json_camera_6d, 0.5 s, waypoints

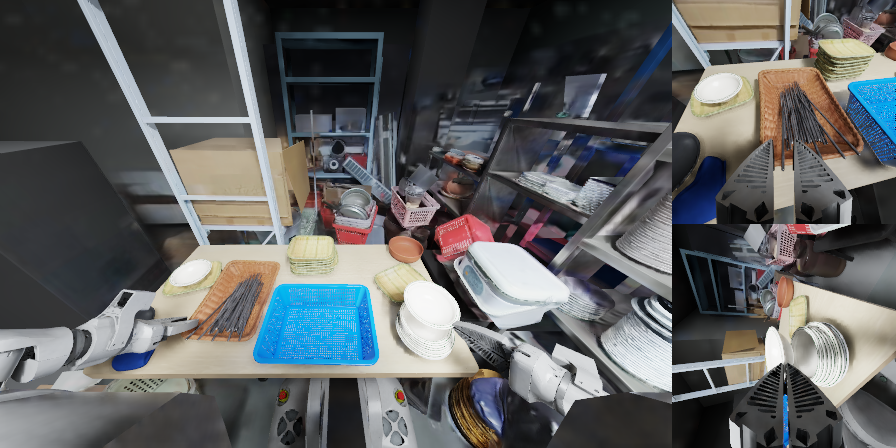R 323 272 494, -47 -15 87, 17 95 26, 3. L -452 299 575, 12 31 94, 98 9 -15, 34. Base. Camera 683, 0 -84 -55
{"right": {"position": [0.323, 0.272, 0.494], "rotation": [0.865, -0.274, 0.421, 0.174, 0.950, 0.261], "gripper": 0.003}, "left": {"position": [-0.452, 0.299, 0.575], "rotation": [0.131, -0.945, 0.300, 0.985, 0.089, -0.150], "gripper": 0.034}, "base": [0.000, 0.000, 0.000]}

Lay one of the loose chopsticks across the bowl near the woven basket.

{"right": {"position": [0.323, 0.272, 0.494], "rotation": [0.865, -0.273, 0.421, 0.173, 0.950, 0.260], "gripper": 0.000}, "left": {"position": [-0.450, 0.304, 0.593], "rotation": [0.144, -0.943, 0.299, 0.983, 0.102, -0.152], "gripper": 0.035}, "base": [0.000, 0.000, 0.000]}
